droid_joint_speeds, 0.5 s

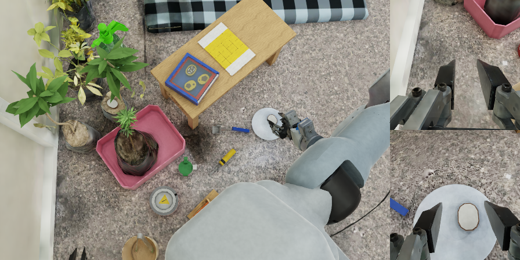R joints -52 16 -71 92 82 46 26, 208 -465 74, 69 -11 -71, -16 -99 0, 49. L joints 48 10 55 -119 -56 -19 -6, 271 314 250, 58 -41 -71, -58 -82 0, 23. Camera 96 18 1436, 19 -16 -97, -65 -76 0

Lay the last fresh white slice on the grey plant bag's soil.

[-0.21, 0.05, 0.24, -0.09, 0.01, -0.01, -0.06, 0.51, 0.00, 0.00, 0.00, 0.00, 0.00, 0.00, 0.00, 0.77]
